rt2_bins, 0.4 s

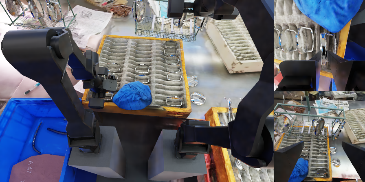R 355 -157 478, 75 -1 -66, 0 -100 1, 86. L 258 182 132, 27 -4 -96, -96 0 -27, 11. Camera -118 -1 737, 54 3 -84, 6 -100 1

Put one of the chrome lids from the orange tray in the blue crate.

0 128 128 128 128 128 128 0 126 128 143 128 128 128 244
